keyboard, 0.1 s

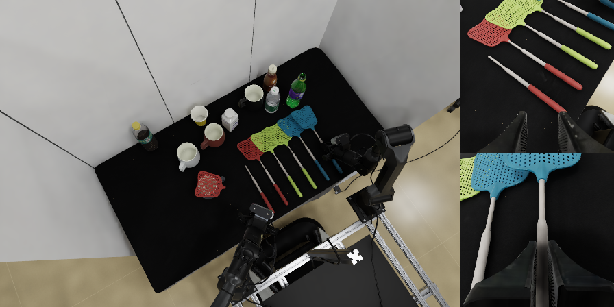R 392 1336 444, -53 61 59, 84 25 48, 8. L 94 1159 132, 26 75 61, 92 0 -39, 25. Camera 1362, -1 96 29, 100 1 0

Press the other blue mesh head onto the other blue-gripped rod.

R> f2 x8
